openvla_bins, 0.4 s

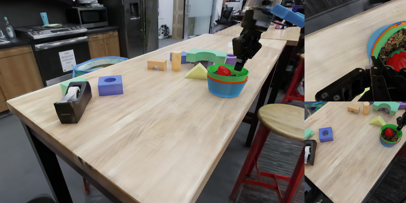R 279 -111 593, -20 91 36, -82 4 -57, 2. Camera 263, -1 -88 -48

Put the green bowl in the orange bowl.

127 128 130 128 128 127 75
